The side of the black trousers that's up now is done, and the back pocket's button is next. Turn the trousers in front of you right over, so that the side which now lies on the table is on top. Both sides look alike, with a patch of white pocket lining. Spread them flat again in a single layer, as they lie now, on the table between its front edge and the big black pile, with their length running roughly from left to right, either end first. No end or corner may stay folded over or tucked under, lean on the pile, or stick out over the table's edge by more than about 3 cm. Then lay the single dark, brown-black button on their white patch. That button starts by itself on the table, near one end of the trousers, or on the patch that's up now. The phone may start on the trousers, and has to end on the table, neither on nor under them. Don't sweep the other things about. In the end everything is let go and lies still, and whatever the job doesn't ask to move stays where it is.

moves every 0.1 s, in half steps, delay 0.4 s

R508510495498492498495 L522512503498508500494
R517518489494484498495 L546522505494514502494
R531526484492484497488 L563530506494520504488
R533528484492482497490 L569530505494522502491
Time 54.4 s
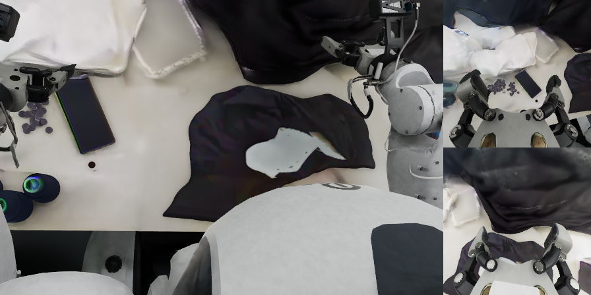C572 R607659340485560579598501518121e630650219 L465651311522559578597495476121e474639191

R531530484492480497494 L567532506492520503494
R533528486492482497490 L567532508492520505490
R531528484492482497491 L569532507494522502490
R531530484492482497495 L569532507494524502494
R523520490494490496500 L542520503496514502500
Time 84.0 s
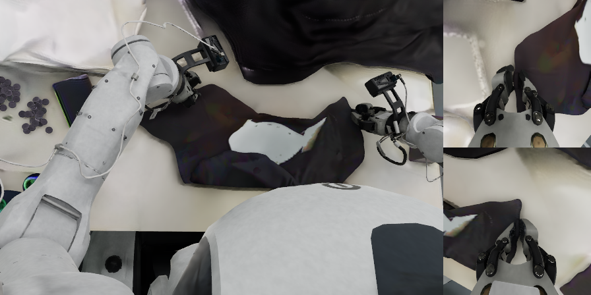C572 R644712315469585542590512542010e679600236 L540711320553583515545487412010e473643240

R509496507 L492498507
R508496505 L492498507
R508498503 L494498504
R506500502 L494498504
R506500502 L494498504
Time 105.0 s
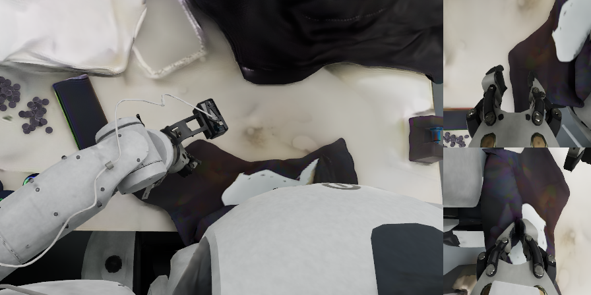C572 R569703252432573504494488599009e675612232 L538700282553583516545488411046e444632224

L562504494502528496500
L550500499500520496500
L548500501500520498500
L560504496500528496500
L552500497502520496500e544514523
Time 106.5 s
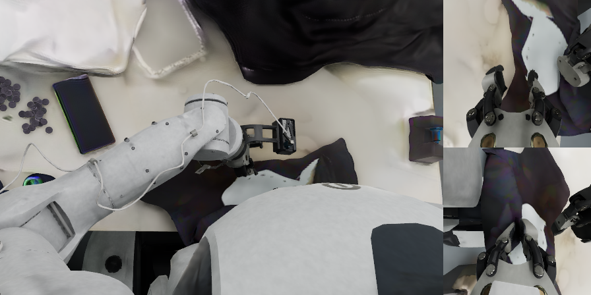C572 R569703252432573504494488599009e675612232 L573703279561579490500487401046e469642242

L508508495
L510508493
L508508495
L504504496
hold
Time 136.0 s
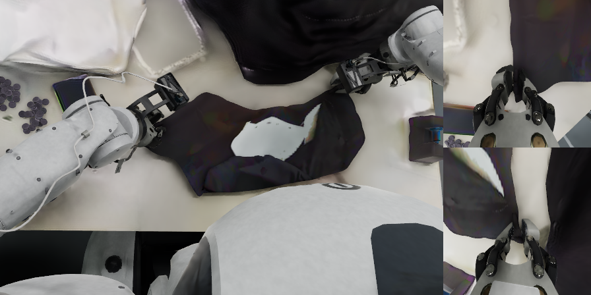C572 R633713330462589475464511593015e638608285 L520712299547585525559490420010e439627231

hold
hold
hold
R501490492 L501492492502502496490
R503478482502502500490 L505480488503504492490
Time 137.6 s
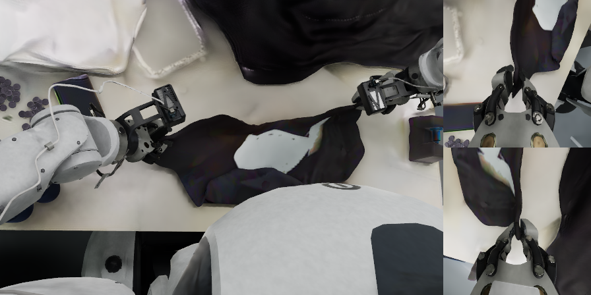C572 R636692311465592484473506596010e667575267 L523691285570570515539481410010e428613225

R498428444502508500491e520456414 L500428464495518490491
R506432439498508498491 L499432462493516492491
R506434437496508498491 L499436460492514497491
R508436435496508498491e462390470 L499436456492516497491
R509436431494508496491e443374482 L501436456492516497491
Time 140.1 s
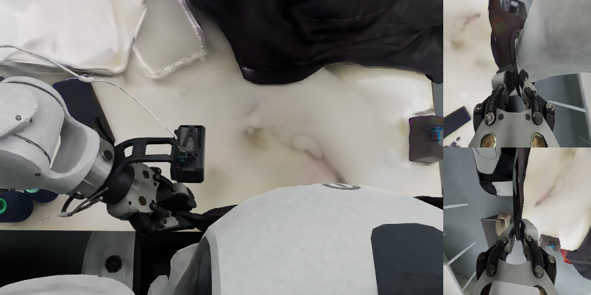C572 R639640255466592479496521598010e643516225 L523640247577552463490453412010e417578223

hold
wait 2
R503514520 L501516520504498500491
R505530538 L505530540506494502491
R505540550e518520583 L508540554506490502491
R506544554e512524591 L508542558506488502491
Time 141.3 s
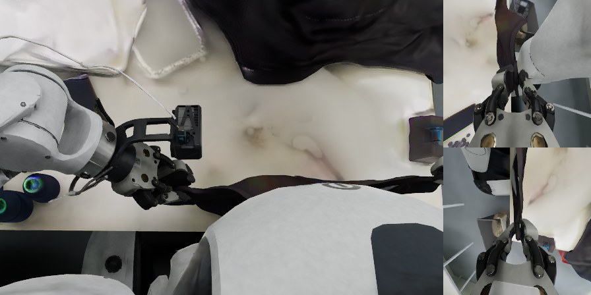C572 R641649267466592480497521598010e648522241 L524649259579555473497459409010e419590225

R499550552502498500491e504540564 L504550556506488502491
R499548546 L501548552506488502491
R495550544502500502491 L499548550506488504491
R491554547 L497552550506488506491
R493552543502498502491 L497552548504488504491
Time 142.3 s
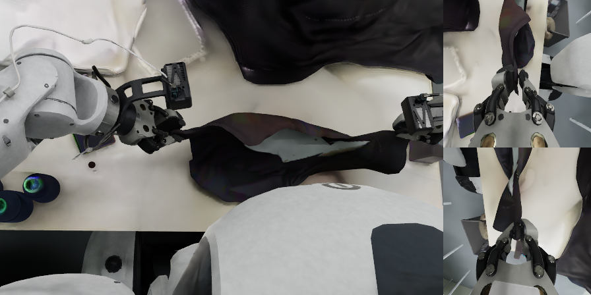C572 R641672294466592482494517598010e654544267 L524672287578562495516472405010e427612230

R491550547502496502491 L497550544505490508491
R493550547504496502491 L497548542505490508491
R493552549504496502491 L497552544503490510491
R493544541502496502491 L498546534501492508491e520516523
R491544541502494504491 L498550530499492510491e522516523
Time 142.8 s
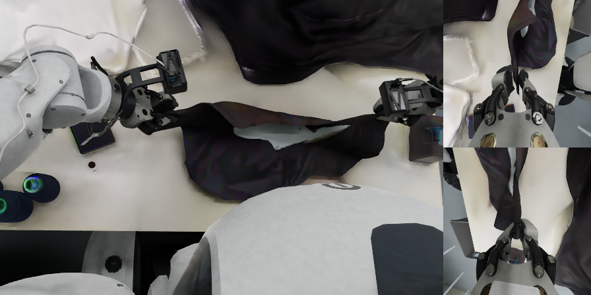C572 R640685307465592484491514599010e653558277 L523685299574566506526479406010e433619233

R491550545502494504491 L496558530499492514491
R492540535 L500544524501494510491
R494538524500494504491 L503536518499494508491
R494538524500494506491 L503538514497494510491
R495540522500496504491 L503538512499494510491
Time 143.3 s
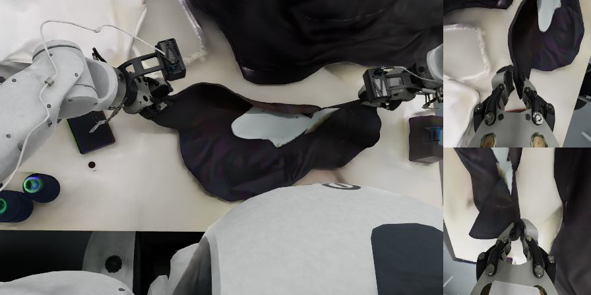C572 R638696319464592486487510599010e649572284 L521696310567573514535485408010e439624237

R497534514498496504491 L502532506499496508491
R496528506498496504491 L504530500497496508491
R496524504 L504528494497498508491
R494520504498496502491 L503526492496498506491
R492514505 L503522492496498506491
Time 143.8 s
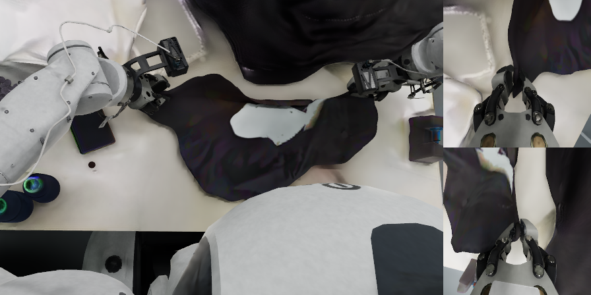C572 R638705325461591484482509598010e645585287 L521704314561577517541487410010e443628240

R494512502 L505516492
R494510500500500504491 L506514494
R492510503 L506514494498500504491
R492512505498498504491 L506514494
R494510504 L508512493498500502491
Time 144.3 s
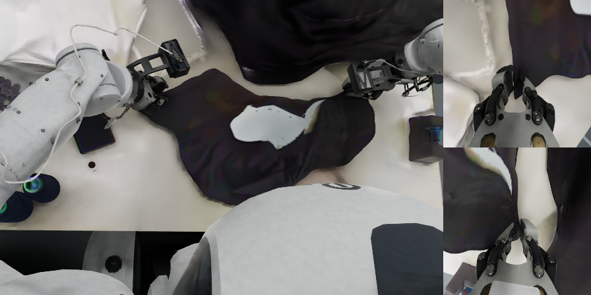C572 R638709327461590483480510597010e642593287 L521709314556581517544488411010e445629241

R494506502 L508508493
R494500500 L510506493
R494498500 L510504493
R494498500 L508504493
R494498502 L508504493
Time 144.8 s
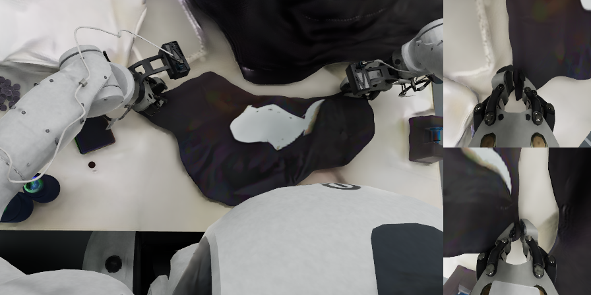C572 R638712327459590482479510597010e641598287 L521711315554582517546489412010e446630241

R494500500 L508504493
R494500500 L508502493
R496500500 L508502493
R496500500 L508502493
R494500500 L508502493
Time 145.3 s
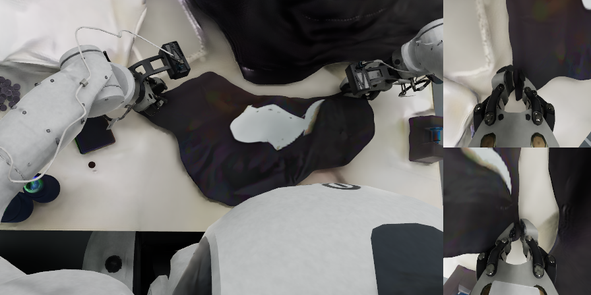C572 R638711327459590482479510597010e641598287 L521711315554583517546489412010e446630241

R496500500 L508500493
R496500500 L508500493
R496500500 L508502493
R496500500500500502526 L508502495498500498526
R496500500500500502526 L508502493498500498526
R498500500500500500520 L504500496500500500520
R506502498 L496502500
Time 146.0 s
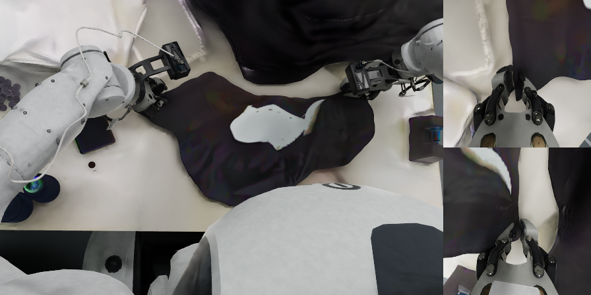C572 R638711327459590482479510597010e641598287 L521711315553583517546489412010e447630241

R504500498 L494502502
L494502502
L496500502
L496500500
hold
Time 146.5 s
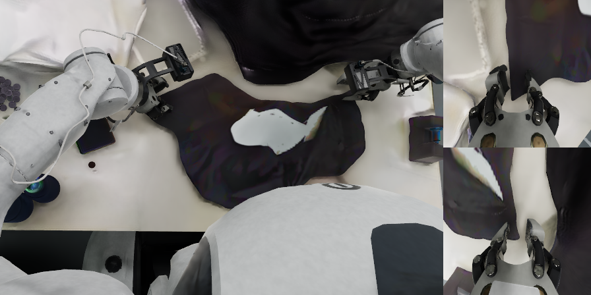C572 R637711327458589482479510597035e641598287 L522711314554582517545488412034e447631241

R504484502 L498484500
R506470500 L496468500
R510456499 L488458499498496502500
R514450495502502500500 L484454493498490504500
R519456491504504502500 L479464481497480508500
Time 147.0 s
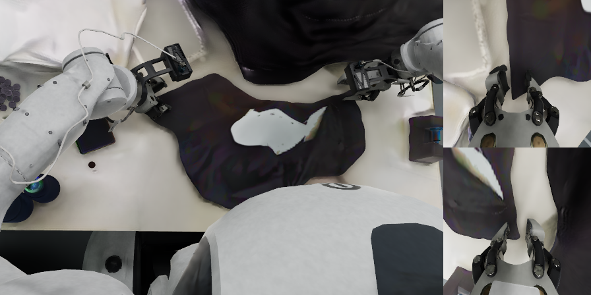C572 R637711327458589482479510597035e642595287 L522710313554583516545488412034e446630240

R523464486504506502500 L474478470493472511500
R525470480504506502507 L473488462491470513500
R523472482504506504507 L473490462493468513500
R525474480504508504507 L475488462493468513500
R527474480504508502500 L473490460491468513500
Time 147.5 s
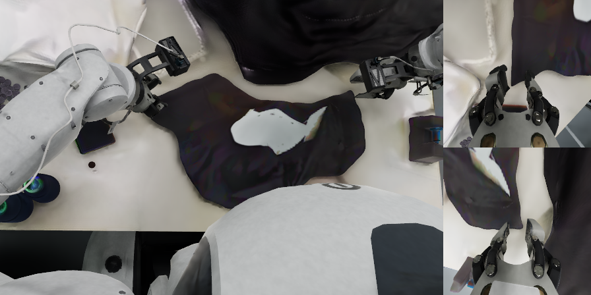C572 R641701325458589485481508598035e647584286 L517702310546587521558488420034e441627236

R525472480504506502505 L471488462493468513500e500506468
R525472482506506502500 L471490462493466515500e504508470
R525474478506506502505e538472465 L475492462491466513496
R524476476504506504500e538474463 L480494463489468509500
R519476479504506504500 L474498466488466507500
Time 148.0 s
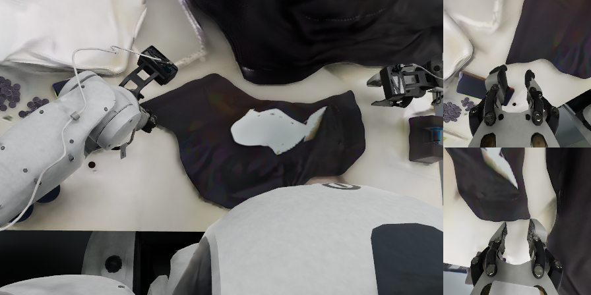C572 R648694320455589491487503599045e654575281 L508700301526593525581493442034e438626229

R520478475504506502500 L472504468488466503500
R522480470504504502505 L472508466486466501500
R522480468504504502505 L468510466484466501500
R520480469506504502505 L468510466484466501500
R520480469506504502500 L466510466484466501500e489490491
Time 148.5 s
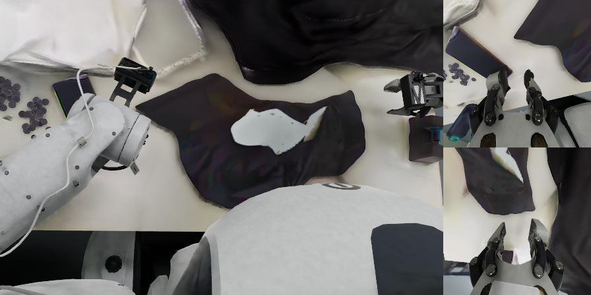C572 R654688314454588497492499600050e662568273 L501700292511597521596496471031e439627223

R518480471 L466510468486466501500e489490491
R516482475504504502500 L468510474488470503500
R511486483e516490471 L479508479490480503500
R511490483 L483506483492484501500
R509490489 L485504485494484500500
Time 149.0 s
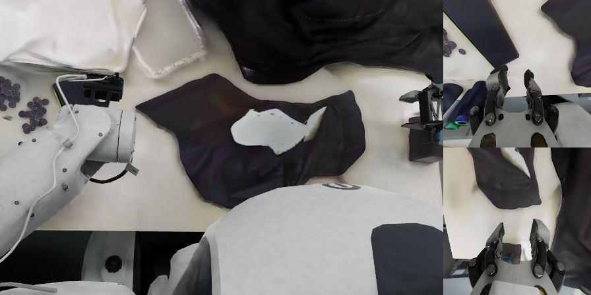C572 R659684306453588502495495600056e667563264 L492702283505599509600495503031e438626220

R507492489502502500500 L483504487494486500500
R503494490 L487504489494490500500
R503496490 L489502493496490502500
R504496494 L494502494498492500500
R504496494502500502500 L492502495498494500500
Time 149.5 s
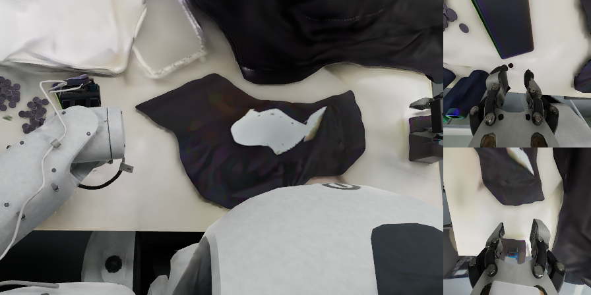C572 R662681302452588505497493600056e670560259 L488704279503600503598496519031e437625217

R504496494 L492502495496492500500
R503496492 L491502493496492500500
R502496496 L494502496
L498500498
hold
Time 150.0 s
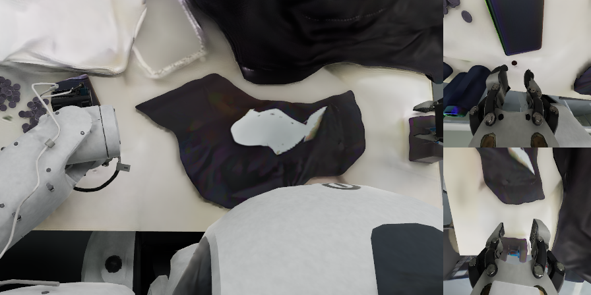C572 R663680300452587506497492600056e670559257 L486705277502600500596498526031e437625216

hold
L522498505506502500500
L547494509512506497500
L573494505514510495505
L579492507516510497505
L576492505514510495500
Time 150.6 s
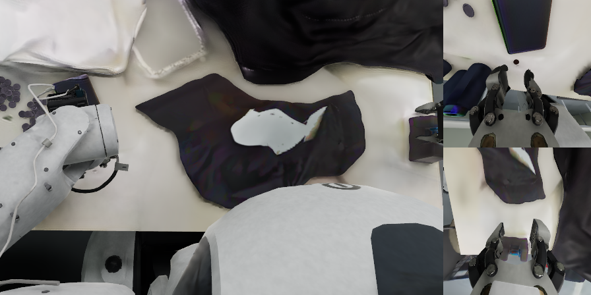C572 R664680300452587506497491600056e671559257 L486705277501600501596498528031e438626216

L575492507514510495506e541534487
L575492509516510497505e551538481
L580494501514508493500
L578494501514510495505
L578492503516510497505
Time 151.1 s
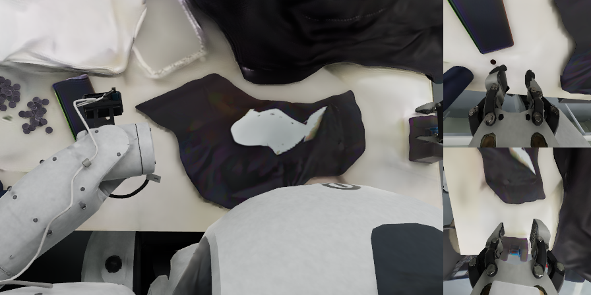C572 R664680300452587506497491600056e671559257 L502703280504599514598494519037e444631216

L576492505514510495500e562532472
L566494504512510495505e567530459
L554498498508504495505
L542498501508504497500
L536498500506504498500e544512471
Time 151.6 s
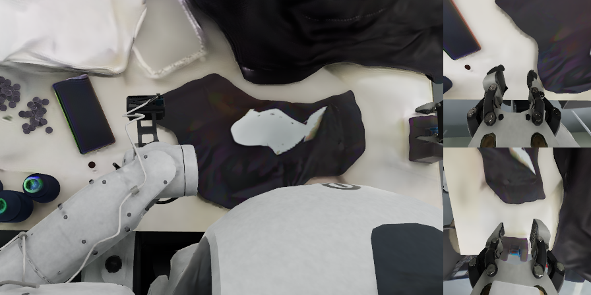C572 R664680300452587506497491600056e671559257 L521701282508596528599489509043e455638213

L530498502506504498500e550510463
L524500496
L516500499502500500500
L514498501504502500500e534502474
L516498501e542502467
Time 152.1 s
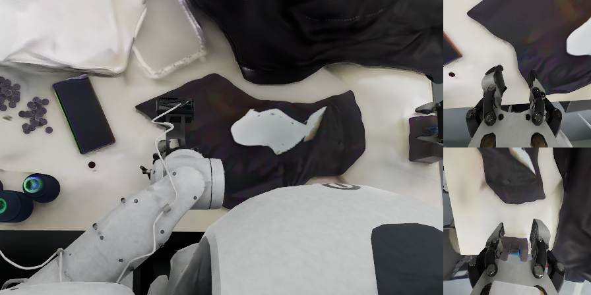C572 R664680300452587506497491600056e671559257 L532700282512593534599486503048e466642207

L514500497
L512500501502500498500
L512498503e525500480
L510500499e531498478
L504500498
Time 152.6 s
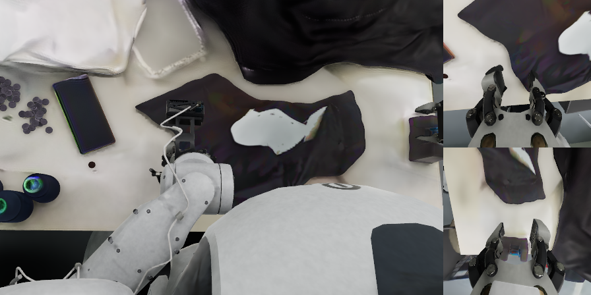C572 R664680300452587506497491600056e671559257 L535700282512593536599486502048e474643201

hold
hold
hold
L498518504
L494534506
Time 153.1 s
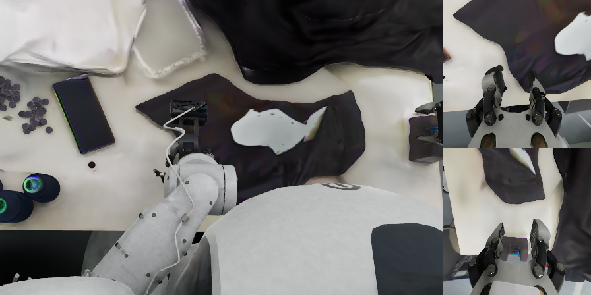C572 R664680300452587506497491600056e671559257 L536700282513592537599485502048e477643198

L494528502
L496524500
L498526502e515498489
L496528500e515498489
L496518500
L498514500
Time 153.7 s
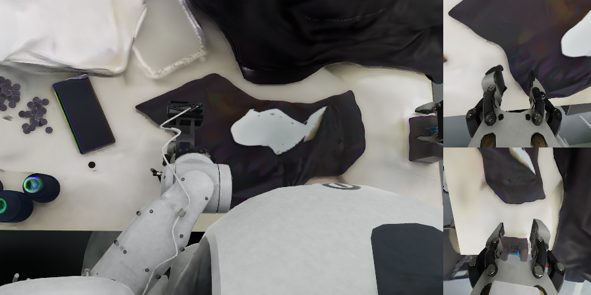C572 R664680300452587506497491600056e671559257 L536705283513592537599485502048e478643198

L500514500
L502514500
L502512500
L502508500
L500508502
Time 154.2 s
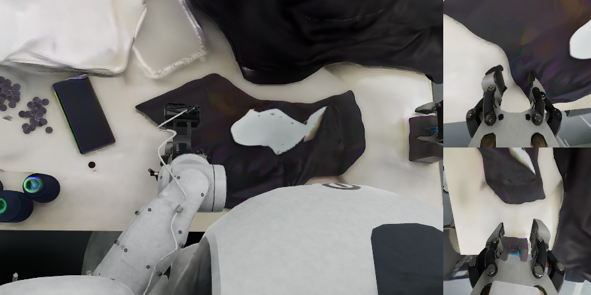C572 R664680300452587506497491600056e671559257 L535710284513592537599485502048e480643197

L500510502
L500508500
L500504500
hold
hold
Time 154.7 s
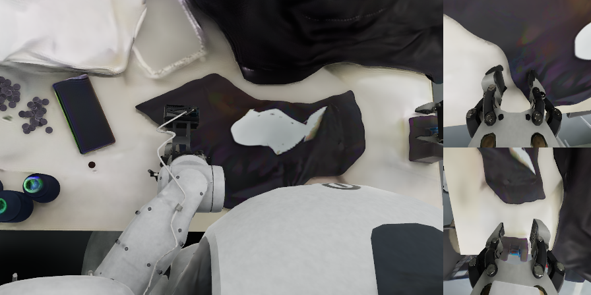C572 R664680300452587506497491600056e671559257 L535712284513592537599485502048e480643197

hold
L500504500500502500482
L500506500500502500482
L498508502500500502460
L498510500500500502467
L496508498500500502470
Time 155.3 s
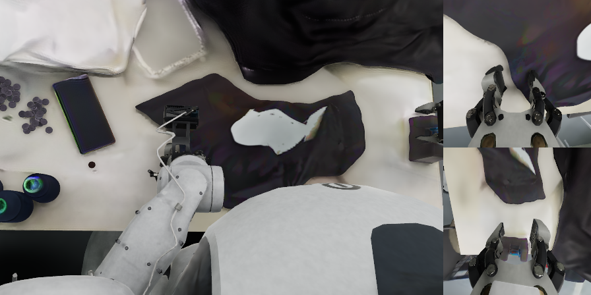C572 R664680300452587506497491600056e671559257 L536712284514592537599484501042e480643197

L496508494498500500470
L496508494498500500470
L496506494
L500500500500500500490
hold
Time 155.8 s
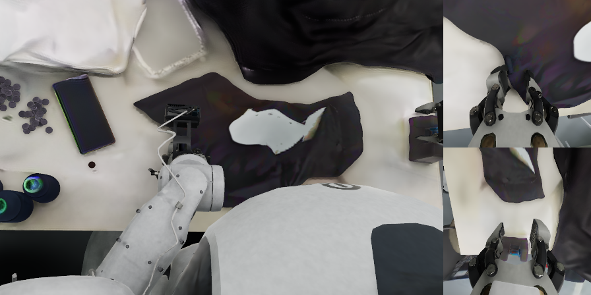C572 R664680300452587506497491600056e671559257 L536713285514592538599484501031e481643197

L500498498
hold
hold
hold
hold
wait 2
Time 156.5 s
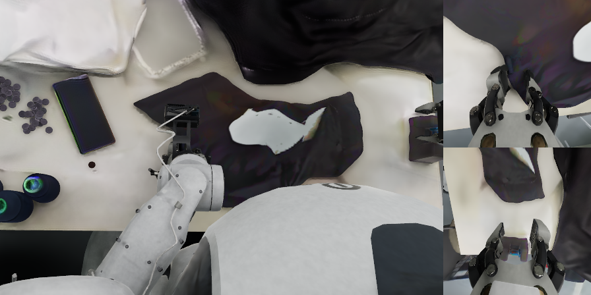C572 R664680300452587506497491600056e671559257 L536712285514592538599484502030e481643197

hold
L500492500500500500505
L502484500
L506476502
L510470501
L510468503
L510468505
L508474505
L508482505
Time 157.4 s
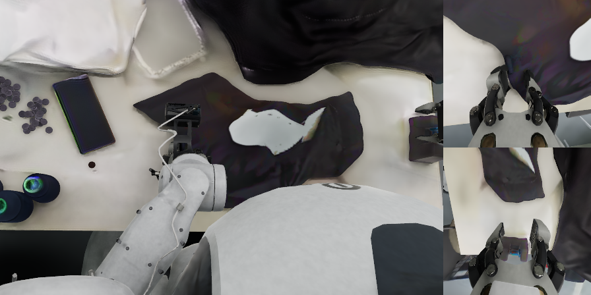C572 R664680300452587506497491600056e671559257 L536709284513592537599485502030e481643197

L506490506
L504494506
L504494504
L504494504
L504496504
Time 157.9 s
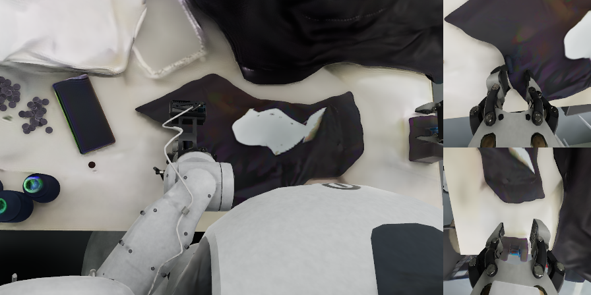C572 R664680300452587506497491600056e671559257 L537704284514592537599485502030e481643198

L502498504
hold
hold
hold
hold
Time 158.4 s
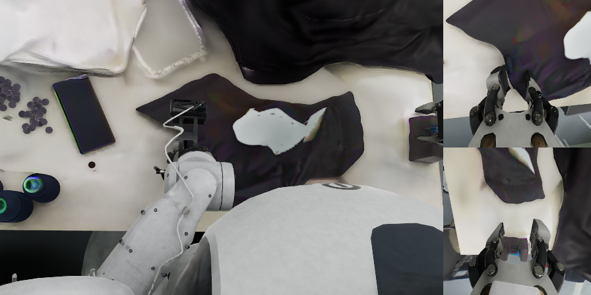C572 R664680300452587506497491600056e671559257 L537704285514592537599485502030e481643198

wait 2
L504490500498500500500
L508482499496502500500
L514470503494502500500
L516464505492502501500
L516460507492502501500
L515462507492502501500e535506514
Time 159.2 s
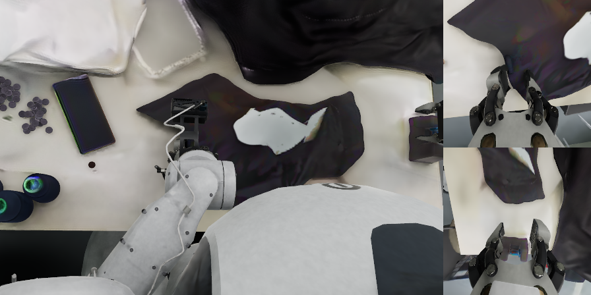C572 R664680300452587506497491600056e671559257 L538702284514592536599485501030e482644199

L512472505e532502504
L506482504498498498500
L500494500
hold
hold
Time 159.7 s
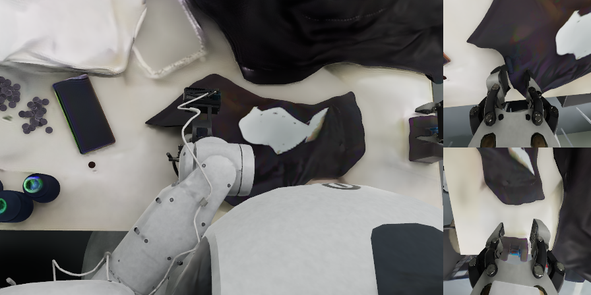C572 R664680300452587506497491600056e671559257 L542694285514595529599485500030e486646204

hold
hold
hold
L492510501
L488518501504498500500
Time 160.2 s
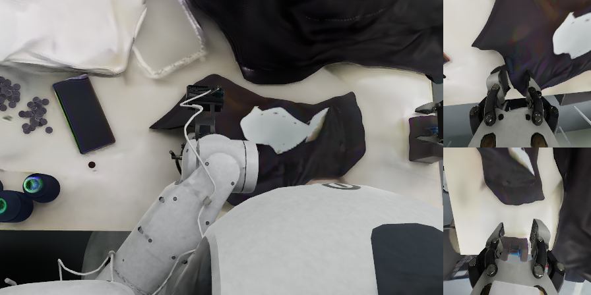C572 R664680300452587506497491600056e671559257 L542693285514595529599485501030e487646204

L480534495508498501500
L473542492508498501500
L473548490506498502500
L475546492506500502500e492488466
L483530491e498492476
L487528491
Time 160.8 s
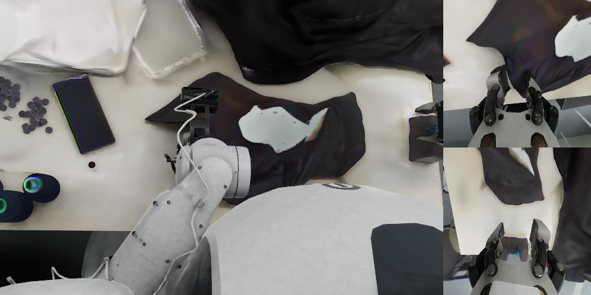C572 R664680300452587506497491600056e671559257 L540698286514593534599484501030e485645200

L494526494500498498500
L492528495
L494524494
L494520494
L496516494
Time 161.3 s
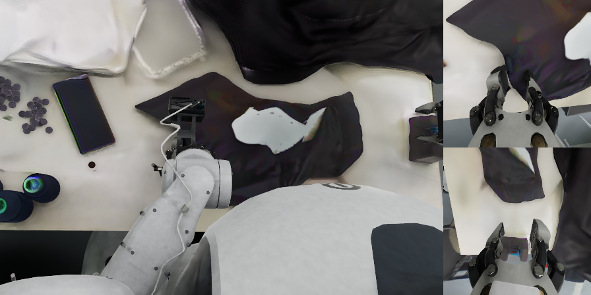C572 R664680300452587506497491600056e671559257 L536705285514592538599484502030e484643196

L496516494
L496514496
L496514496
L496514496
L496510496
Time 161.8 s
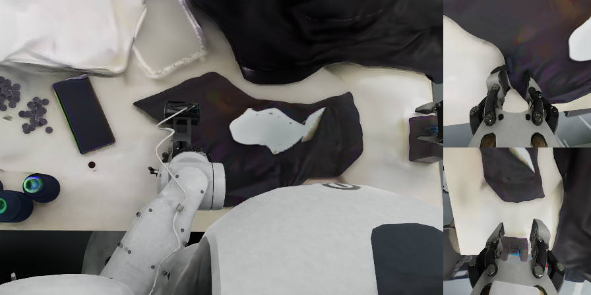C572 R664680300452587506497491600056e671559257 L535709285514592538599484502030e484643195

L496506496
L498504496
L498504496
L498502496
hold
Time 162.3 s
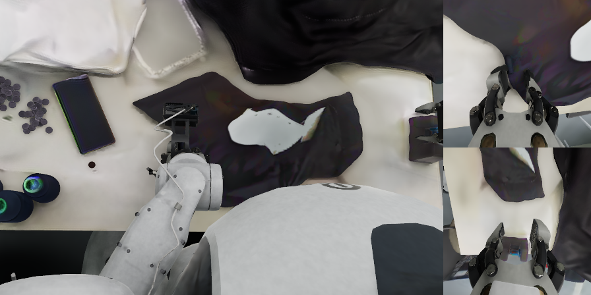C572 R664680300452587506497491600056e671559257 L535711285514592538599484502030e484643195

hold
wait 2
L500500500500500500520
L500500500500500500520
L500500500500500500514
hold
